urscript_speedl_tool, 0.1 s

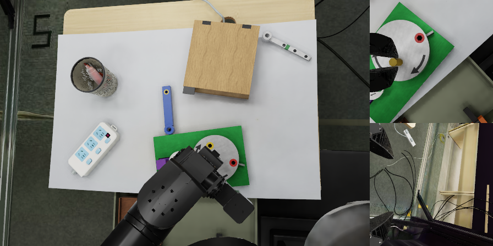R 560 670 323, -20 57 80, 97 0 24, 92. L -73 797 -28, 0 100 0, -69 0 -72, 15. Camera 865, -17 98 10, 99 17 0

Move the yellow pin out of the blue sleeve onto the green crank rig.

speedl(in_tool([0.000, 0.000, 0.000, 0.00, 0.00, 0.00]), a=5) # right
rq_move(0) # right
speedl(in_tool([0.004, 0.004, -0.004, 0.00, 0.00, 0.02]), a=5) # left
rq_move(255) # left
